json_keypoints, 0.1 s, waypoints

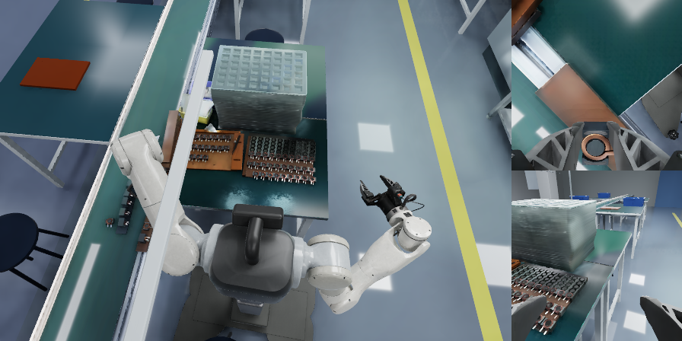R 355 -410 259, 90 35 -26, 36 -93 -1, 82. L 312 461 53, 0 1 -100, -67 -74 -1, 21. Camera -195 -9 1243, 49 3 -87, 9 -100 2
{"right": {"points": [247.2, -452.3, 290.6, 336.4, -362.4, 259.4, 373.6, -457.7, 258.6]}, "left": {"points": [311.4, 460.3, 172.9, 298.2, 446.2, 52.7, 325.6, 476.3, 53.1]}}

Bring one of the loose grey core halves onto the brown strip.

{"left": {"points": [311.3, 461.5, 157.3, 302.1, 451.8, 37.1, 321.9, 473.5, 37.5]}}
